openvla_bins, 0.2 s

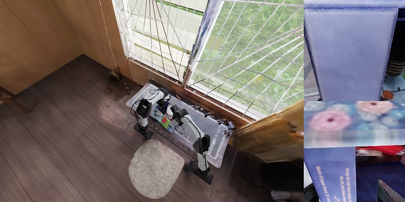R 248 193 1077, 15 38 91, -67 -64 38, 59. L 93 49 1188, 0 52 86, 66 64 -39, 32. Camera 1156, 0 -52 -85

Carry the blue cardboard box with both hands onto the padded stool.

129 130 132 127 128 128 148 127 129 128 127 126 129 0
